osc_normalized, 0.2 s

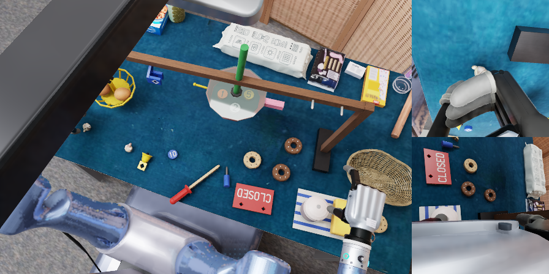R 305 -392 225, 40 50 -77, 88 2 47, 99, tips -22 47 137, -29 165 135, -29 83 76, -47 87 73, -63 88 64. L 271 423 53, 8 -33 -94, 98 21 1, 47, tips 33 76 136, 38 141 134, 36 85 76, 53 87 71, 70 91 66. Camera 21 -129 1083, 32 13 -94, 36 -93 0

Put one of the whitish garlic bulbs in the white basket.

[0.000, 0.000, 0.000, 0.000, 0.000, 0.000, -1.00, 0.000, 0.000, 0.000, 0.000, 0.000, 0.000, 0.000, 0.000, 0.000, 0.000, 0.000, 0.000, 0.000, 0.000, 0.000, 0.004, -0.016, -0.078, 0.000, 0.000, 0.000, -0.12, 0.000, 0.000, 0.000, 0.000, 0.000, 0.000, 0.000, 0.000, 0.000, 0.000, 0.000, 0.000, 0.000, 0.000, 0.000]
